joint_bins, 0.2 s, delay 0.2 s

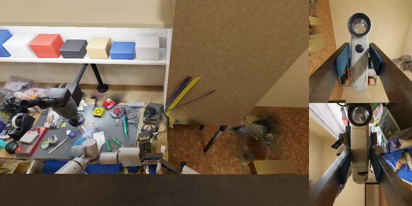R joints -117 89 78 -72 120 59 -56, 256 -33 178, 51 86 0, 1 -1 -100, 31. L joints -90 -100 108 -59 -92 68 30, 283 -26 178, 3 -100 2, -1 2 100, 33. Torso joints 368. Base. Camera 60 1 882, 61 0 -79, 0 -100 0

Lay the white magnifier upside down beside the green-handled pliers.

128 128 128 128 128 128 128 162 128 128 128 128 128 128 128 0 128 128 128 128
